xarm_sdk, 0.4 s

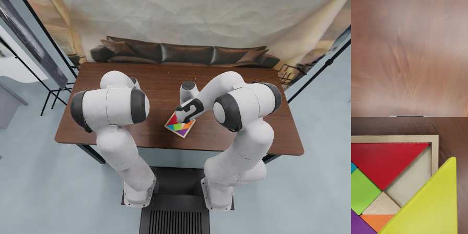R 393 -38 97, -3 -6 -100, 87 -49 0, 65. L 389 273 119, 0 0 -100, 96 28 0, 0. Camera -190 37 1125, 48 0 -88, 4 -100 2
right.set_servo_cartesian([392.8, -37.6, 97.2, 179.7, 3.8, 60.9])
right.set_gripper_position(713)
left.set_servo_cartesian([389.4, 273.1, 118.6, 179.8, -0.2, 106.0])
left.set_gripper_position(0)

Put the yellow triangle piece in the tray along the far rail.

right.set_servo_cartesian([392.0, -20.0, 55.1, 179.9, 8.9, 60.5])
right.set_gripper_position(676)
left.set_servo_cartesian([389.4, 273.0, 118.6, 179.8, -0.2, 106.0])
